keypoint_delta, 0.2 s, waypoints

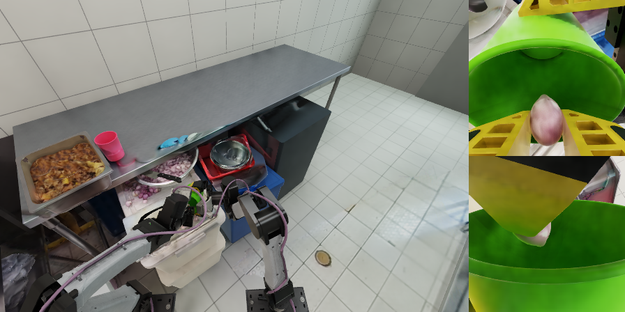R -174 736 468, -100 7 1, -6 -90 43, 90. L -183 723 416, 10 66 75, 99 0 -13, 21. Camera 877, 1 71 70, 100 -1 0

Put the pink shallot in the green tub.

R500500500497463517502537482 L500503508496500500505499500
